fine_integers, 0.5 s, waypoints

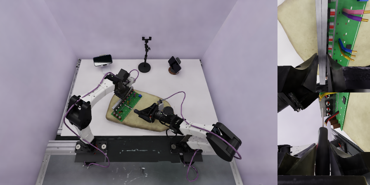R 176 -12 147, 46 85 -26, -26 -15 -95, 26. L 310 113 112, 25 -17 -95, -57 -82 0, 16. Camera -157 3 970, 51 0 -86, 0 -100 0
17552,-1173,14737,-17403,5850,-2366,2596,30956,11323,11201,28808,-9072,4467,1635

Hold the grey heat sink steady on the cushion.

16394,69,16210,-17714,5122,-2953,0,28874,11866,9139,29115,-9047,2881,0
